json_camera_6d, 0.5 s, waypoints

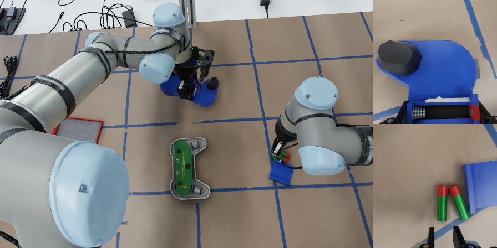R 286 64 808, 6 42 91, -54 78 -32, 25. L 21 -119 894, 22 48 85, -28 87 -41, 74. Camera 823, -6 -41 -91
{"right": {"position": [0.286, 0.064, 0.808], "rotation": [0.843, 0.468, -0.266, -0.536, 0.780, -0.324], "gripper": 0.025}, "left": {"position": [0.021, -0.119, 0.894], "rotation": [0.934, 0.150, -0.324, -0.282, 0.865, -0.415], "gripper": 0.074}}

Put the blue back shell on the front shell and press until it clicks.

{"right": {"position": [0.286, 0.064, 0.808], "rotation": [0.843, 0.468, -0.266, -0.535, 0.781, -0.323], "gripper": 0.025}, "left": {"position": [0.022, -0.120, 0.890], "rotation": [0.752, 0.492, -0.439, -0.650, 0.666, -0.366], "gripper": 0.035}}
